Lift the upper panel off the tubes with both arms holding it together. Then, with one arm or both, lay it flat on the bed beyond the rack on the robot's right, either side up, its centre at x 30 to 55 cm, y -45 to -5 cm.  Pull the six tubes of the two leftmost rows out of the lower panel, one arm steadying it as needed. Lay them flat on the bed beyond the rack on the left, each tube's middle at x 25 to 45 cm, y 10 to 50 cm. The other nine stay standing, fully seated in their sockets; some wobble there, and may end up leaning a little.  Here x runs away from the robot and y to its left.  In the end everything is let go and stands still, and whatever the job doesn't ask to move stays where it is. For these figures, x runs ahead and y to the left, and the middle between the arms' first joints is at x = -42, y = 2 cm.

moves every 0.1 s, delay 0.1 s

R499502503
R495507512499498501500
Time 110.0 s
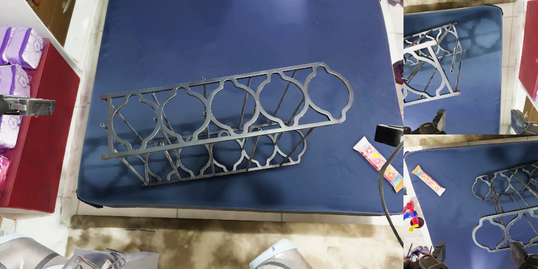C570 R585625296506587548401500511088 L406627315506589544401500512088

R487515525497496502500
R476526541495493502500
R462538557493491502500
R444549569492489502500
R424560577491488501500
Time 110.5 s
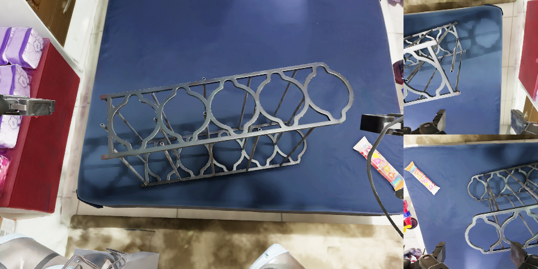C570 R580630305502589545400499506088 L406627315506589544401500512088

R435549561493490501500
R420555559493490500500
R408559555494490499500
R395565551494490498500
R414552538496492498500
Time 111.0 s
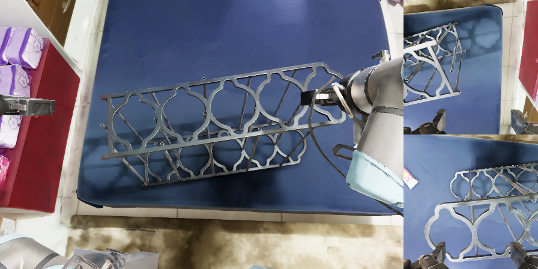C570 R558646325496592538400498495088 L406627315506589544401500512088

R414551530497492498500
R422545521498493498500
R436537514498495498500
R454526509499496499500
R472517504
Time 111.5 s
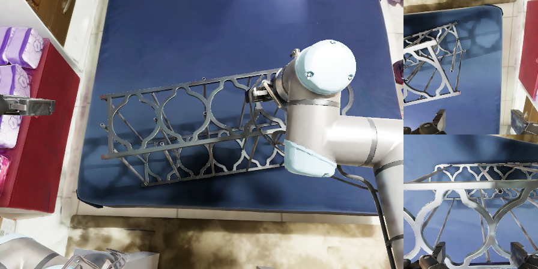C570 R533661334495594535401500487088 L406627315506589544401500512088

R485509502
R493505501
R497503500
hold
hold
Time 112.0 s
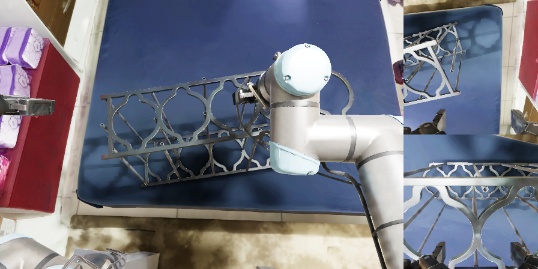C570 R528664335495594534401500486088 L406627315506589544401500512088

hold
L506508502497499499500
L523530507489495498500
L544560510478490497500
L563589510468485497500
L574608504462480499500
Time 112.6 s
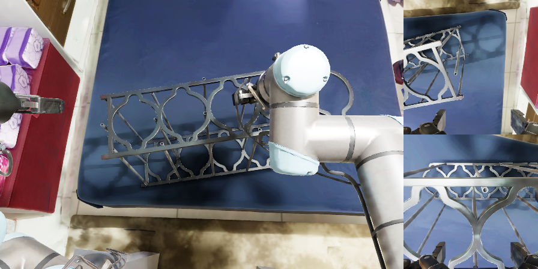C570 R528664335495594534401500486088 L410633316506593538400503508088

L559588500469483500500
L554584493470483503500
L541565491477486504500
L529546492483490503500
L518529494489494502500
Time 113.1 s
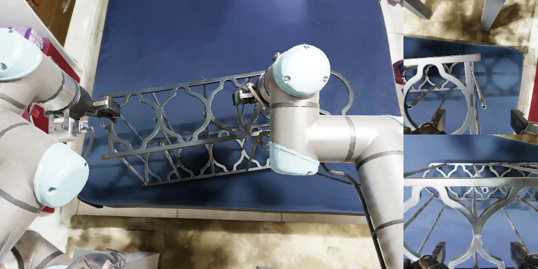C570 R528664335495594534401500486088 L428659317502600507401503490088

L510516496494497501500
L505508498497498501500
L502504499
L501503499
hold
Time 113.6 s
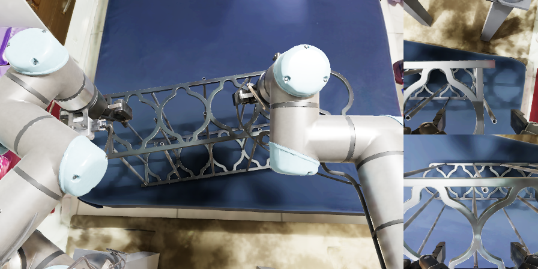C570 R528664335495594534401500486088 L431665316500600500401500485088

hold
hold
hold
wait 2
R499505501500500500485 L500504500500500500485
R499510502500500500485 L501509500500500500485
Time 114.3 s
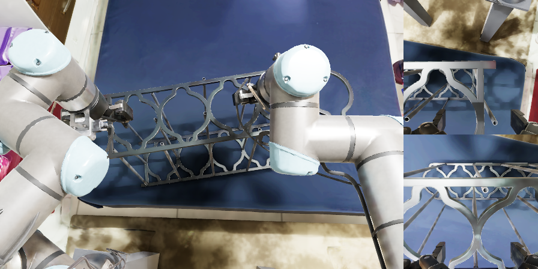C570 R528664335495594534401500486088 L431665315500600499401500485088

R499515503500500500471 L501514500500500499471
R499520502499500500471 L501518500500500499471
R499522501499500500467 L501520500500500500472
R499522501499500500474 L501520500500500500474
R499518500499500500472 L500517500500499500476
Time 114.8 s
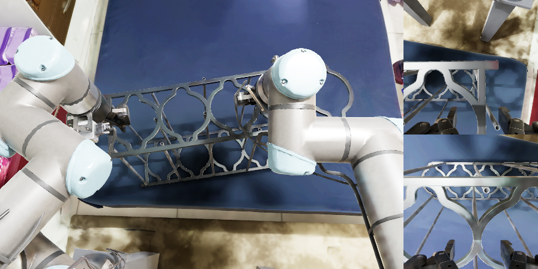C570 R528668336495594534401500486062 L431669315500600499401500485060

R500515500500500500478 L500513500500499500478
R500509499500500500460 L500507500500500500460
R500504499500500500460 L500502501500500500460
R500502499500500500460 L501500501500500500463
R500501499500500500464 L501499501500500500464
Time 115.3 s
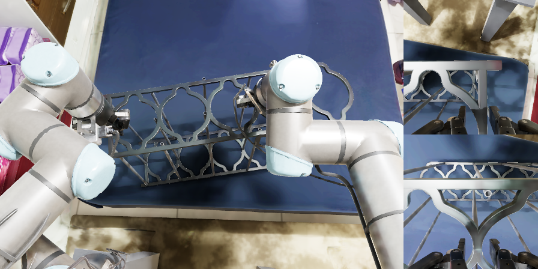C570 R528671336495594534401500485032 L431673315500600499401500485030

R500501500500500500473 L501499501500500500477
R500501500500500500480 L501499500500500500477
R500501500500500500480 L501499500500500500477
R500501500500500500480
R500498499 L501496500
R500494499 L501493501
R500483499 L501481501
R500471499 L500471501
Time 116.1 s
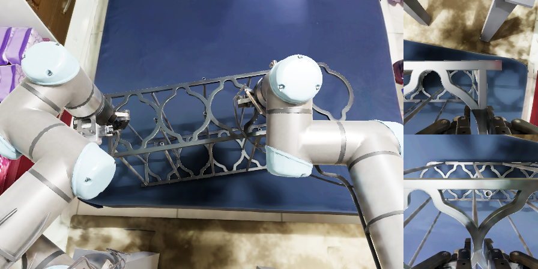C570 R528671336495594534401500485021 L431672315499600499401499485024

R502459512 L503459512
R505450523 L506450523
R508446540 L510446539
R511445552 L512445552
R513445561 L515446562
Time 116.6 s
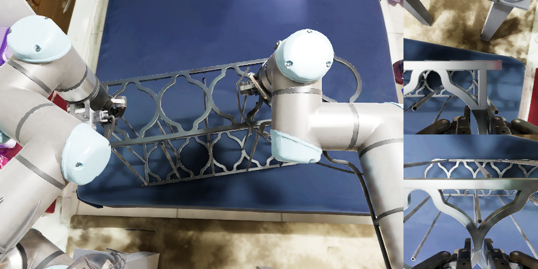C570 R529659340495594534401500486021 L433660320499600499401499485023

R515446567 L516447567
R516448570 L517448571
R516449572 L517449572
R515454567 L516454567
R513459561 L515459562
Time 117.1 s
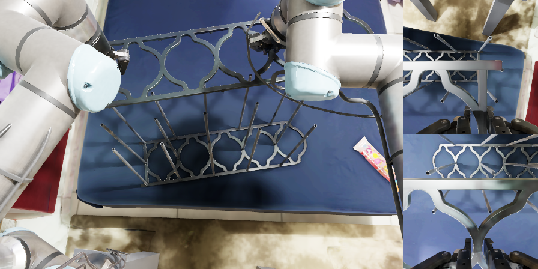C570 R534643360495594534401500486021 L437644340499600499401499485023

R509471544 L510471545
R505481529 L507482529
R502490516 L504490516
R500495508 L502495508
R499498504 L501498504
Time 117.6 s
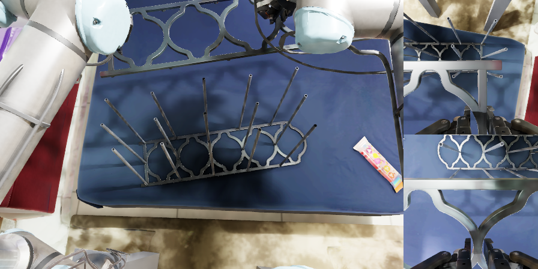C570 R537635373495594534401500486021 L440636352500600499401499485023

R499499502 L500499502
hold
hold
hold
L500499501500500499519
L500498500500500499519
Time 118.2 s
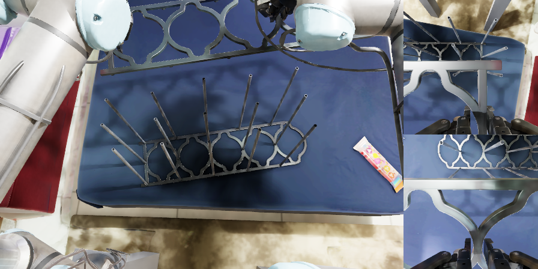C570 R537634373495594534401500486021 L440635353500600499401499485023

L501498500500500499519
L501498500500500499519
L500493501501500500513
L499488500
L499477500
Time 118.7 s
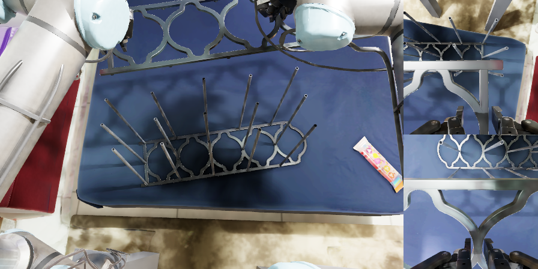C570 R537634373495594534401500485021 L441634353500600499401500485042

L499469500
L499473500
L500480500
L500489500
L500494500
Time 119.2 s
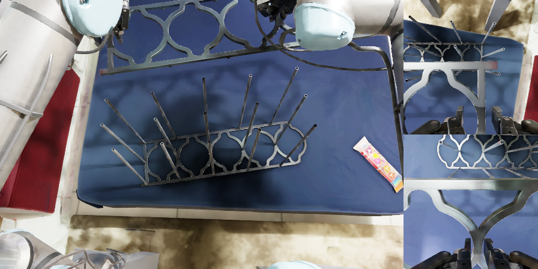C570 R537634373495594534401500485021 L441627353500600500401500485043

L500498500
L499499500
hold
R503505505
R513521520
R529546541500502500490
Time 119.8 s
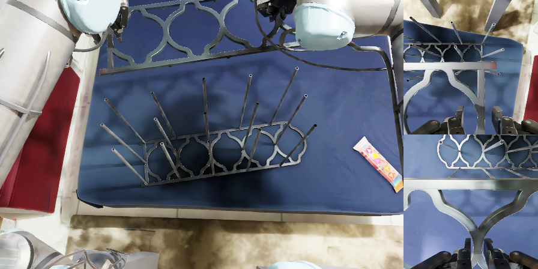C570 R537635374495594534401500485021 L441626353500600500401500485043

R550577563500503500490
R572610581501505500490
R562594567501504500490
R577619572501505500490
R559591550501504500490
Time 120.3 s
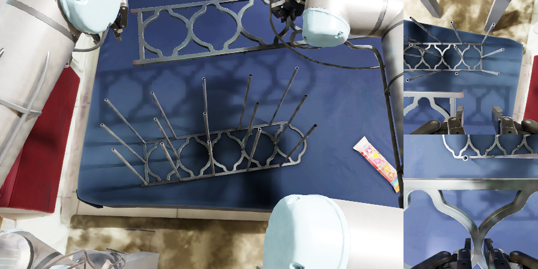C570 R551657392496594535401500488021 L440626353500600500401500485043

R576620554501505500490
R559594538501503500490
R578625540501504500490
R561598528501503500490
R578629526501505500490
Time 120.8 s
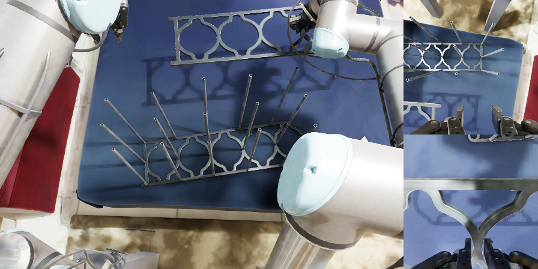C570 R571688407497593536400500493021 L440626353500600500401500485043

R560600517500504500490
R574628512501505500490
R556598506501503500490
R567620500501504500490
R550592497501503500490
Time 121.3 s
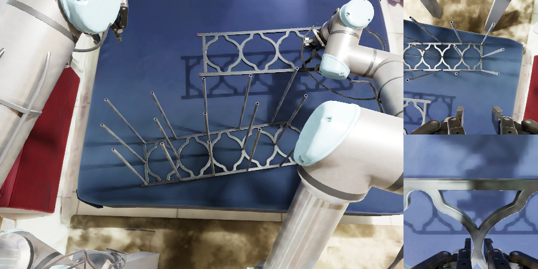C570 R591722412499593537400500497021 L440626353500600500401500485043

R557608491501504500490
R558613484501504500490
R546591486501503500490
R541585483
R531565485500502500490
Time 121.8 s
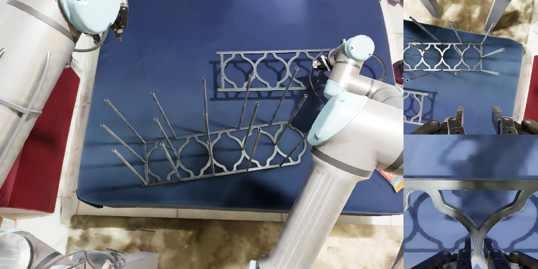C570 R608753410500592538400500500021 L440626353500600500401500485043

R521545488
R513529492
R507515495
R504508497
R502504499
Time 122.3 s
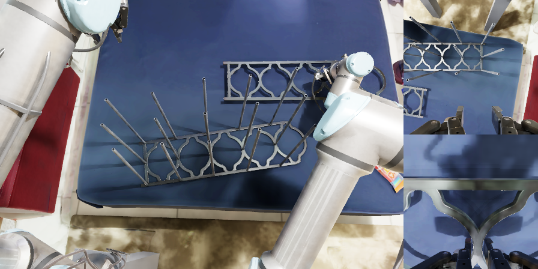C570 R614766407501592538400500502021 L440626353500600500401500485043

R501502499
hold
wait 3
R500505500
R500511500
R500514500
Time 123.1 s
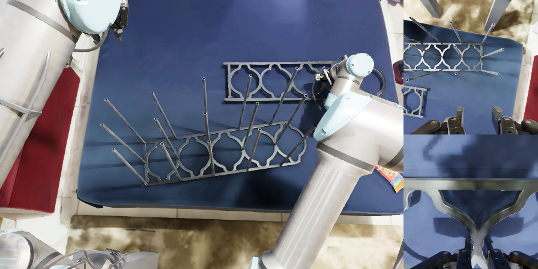C570 R614767407501592538400500502021 L440626353500600500401500485043

R500515501
R500512501500500500520
R500509501500500500520
R500505501500500500520
R500503501501500500520
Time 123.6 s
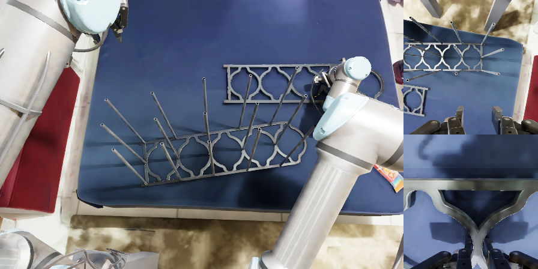C570 R614771406501593538400500502021 L440626353500600500401500485043

R499489497499503502525
R498476493497505503508
R494460481493509506513
R491446472491513508513
R488440461488516510516
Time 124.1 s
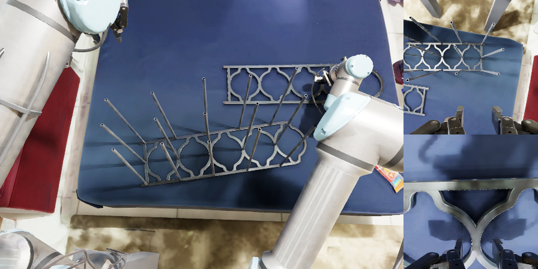C570 R613767405500593536400498506046 L440626353500600500401500485043

R485437454487518512513
R483437449486520512516
R482437446485520513513
R483443449486519512509
R484449452487517511507
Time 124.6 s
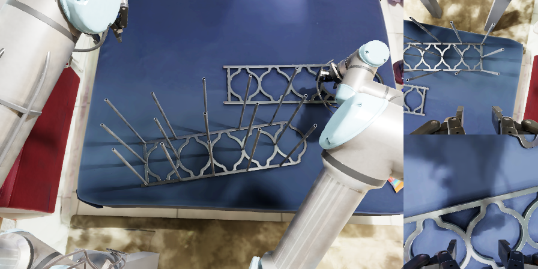C570 R609749392494597523404488525062 L440626353500600500401500485043

R488463465491513508500
R492476477494508505500
R495486487497505503500
R498492494
R499496497
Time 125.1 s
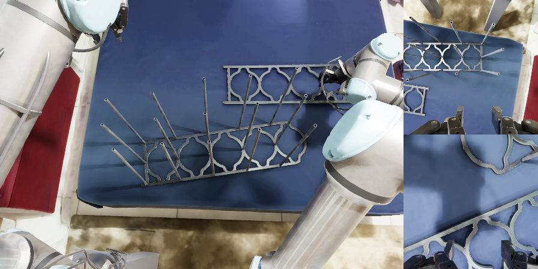C570 R606739382489598516409483538067 L440626353500600500401500485043

R500497498
R500498499
hold
hold
hold
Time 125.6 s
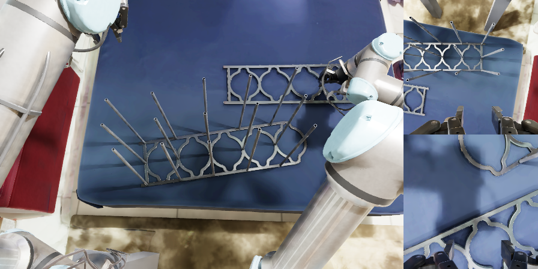C570 R606738381488598515409483539067 L440626353500600500401500485043

R497504498499501501500
R488513490497505505500
R476526478493512511500
R460540464487521517500
R445553449482529523500
R432559437476536528500
